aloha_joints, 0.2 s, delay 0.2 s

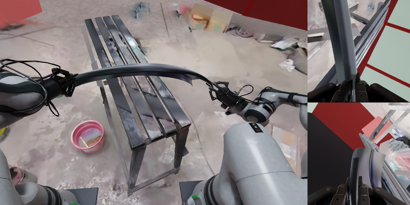R joints 89 -77 -132 -112 56 121 -22, 572 -424 881, 71 68 17, -42 61 -67, 16. L joints -55 -23 72 -160 -129 140 62, 494 263 1023, 86 -43 -28, 40 21 89, 8. Camera -63 -35 1514, 62 -7 -78, -7 -100 3
[-0.964, -0.399, 1.255, -2.800, -2.253, 2.452, 1.085, 0.09, 1.557, -1.346, -2.311, -1.956, 0.982, 2.115, -0.381, 0.18]

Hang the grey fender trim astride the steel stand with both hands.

[-0.895, -0.447, 0.988, -2.691, -2.586, 2.818, 1.055, 0.00, 1.824, -1.310, -2.333, -1.685, 0.882, 2.090, 0.092, 0.00]
